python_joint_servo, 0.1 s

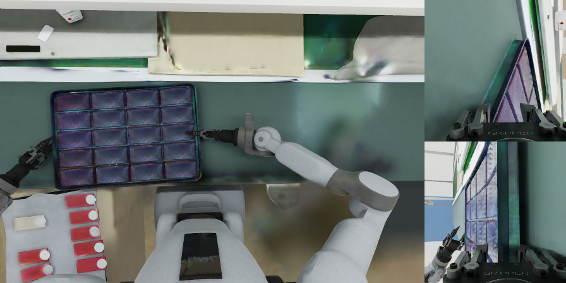R joints -31 45 -57 85 116 -24 -26, 350 37 27, 11 95 -28, 1 -28 -96, 37. L joints 100 -9 7 -60 -137 29 63, 321 549 36, 75 -50 -42, 35 -24 91, 42. Camera 291 0 950, 3 -5 -100, -1 -100 5
right.servo_j([-0.538, 0.781, -1.000, 1.482, 2.022, -0.423, -0.457])
right.gripper.move(0.037)
left.servo_j([1.741, -0.158, 0.117, -1.053, -2.391, 0.514, 1.103])
left.gripper.move(0.042)

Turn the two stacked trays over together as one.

right.servo_j([-0.531, 0.789, -0.999, 1.486, 2.022, -0.424, -0.467])
right.gripper.move(0.000)
left.servo_j([1.739, -0.158, 0.120, -1.053, -2.392, 0.514, 1.103])
